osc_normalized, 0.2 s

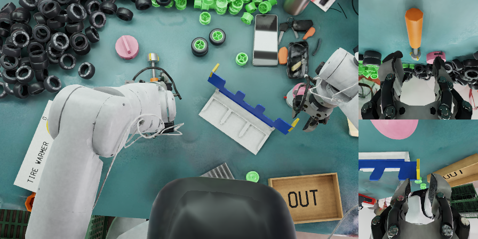R 393 -279 127, -24 15 -96, -53 -85 0, 34. L 479 131 69, 46 9 -89, -19 98 0, 51. Camera 167 31 1299, 17 1 -99, 7 -100 0

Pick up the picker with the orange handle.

[0.000, 0.000, 0.000, 0.000, 0.000, 0.000, 0.43, 0.011, -0.018, -0.005, 0.001, -0.001, -0.006, 0.17]
